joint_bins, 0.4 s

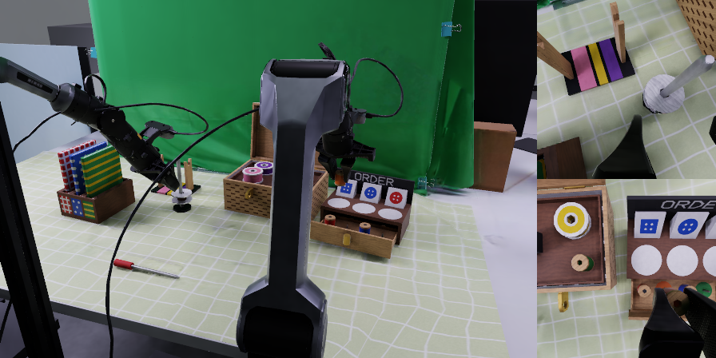R joints 6 108 -89 -6 52 16, 461 -274 147, 40 -5 -92, -13 -99 0, 21. L joints -22 105 -65 3 20 -3, 421 131 89, 53 -20 -82, -37 -93 -1, 65. Camera -370 -413 490, 87 31 -39, 34 -94 0

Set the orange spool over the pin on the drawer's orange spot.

122 133 151 128 102 124 0 128 128 128 128 128 128 167
